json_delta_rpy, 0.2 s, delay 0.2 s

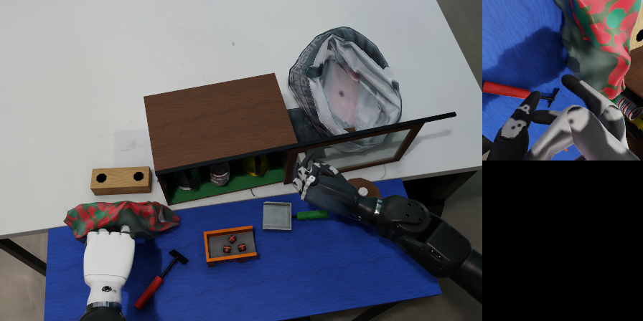R 535 -139 157, 75 16 -64, -19 98 2, 30, tips -75 86 152, -81 137 161, -83 101 130, -110 121 131, -97 103 84. L 415 238 112, 34 -28 -90, 89 -21 40, 53, tips 66 88 156, 70 158 161, 74 111 130, 101 133 132, 88 112 84. Camera 140 38 957, 46 -5 -89, -11 -99 0

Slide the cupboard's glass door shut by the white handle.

{"right": {"position": {"x": 4.9, "y": 0.4, "z": -7.1}, "rotation": {"roll": -0.1, "pitch": 0.1, "yaw": -0.1}, "grip": 0.31}, "left": {"grip": 0.68}}
